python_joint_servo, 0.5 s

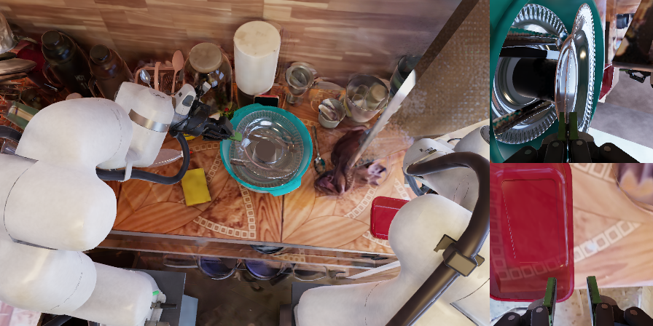R joints 6 -1 -43 -147 -5 142 -117, 340 -542 115, -9 1 -100, 99 -7 -9, 34. L joints -8 4 -2 -140 -77 121 50, 448 18 196, 0 -85 -53, 0 -53 85, 5. Camera -15 -36 1150, 37 2 -93, 8 -100 1
right.servo_j([0.100, -0.011, -0.748, -2.563, -0.091, 2.475, -2.039])
right.gripper.move(0.034)
left.servo_j([-0.148, 0.070, -0.034, -2.445, -1.341, 2.113, 0.865])
left.gripper.move(0.005)

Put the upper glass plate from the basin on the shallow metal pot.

right.servo_j([0.100, -0.011, -0.748, -2.563, -0.089, 2.475, -2.039])
right.gripper.move(0.035)
left.servo_j([-0.149, 0.051, -0.036, -2.452, -1.338, 2.108, 0.857])
left.gripper.move(0.000)
